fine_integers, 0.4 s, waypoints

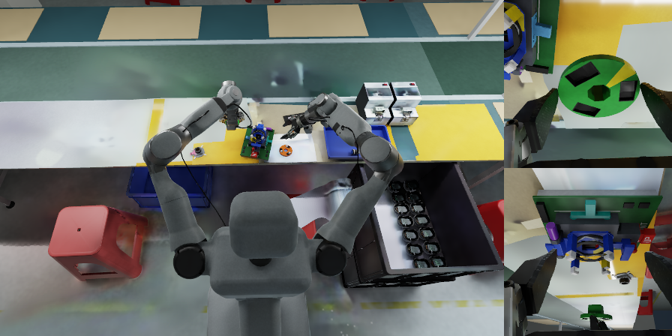R 633 -139 151, 15 59 -79, -97 23 -1, 77. L 683 107 174, 36 3 -93, -7 100 0, 70. Camera -160 26 1257, 47 -1 -88, -2 -100 0
63297,-13943,15093,-16031,20137,5312,7731,68338,10694,17363,-946,27725,247,7019

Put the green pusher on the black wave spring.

63296,-13962,15088,-16010,20160,5313,7661,67078,-2358,14134,2966,27302,-396,5434
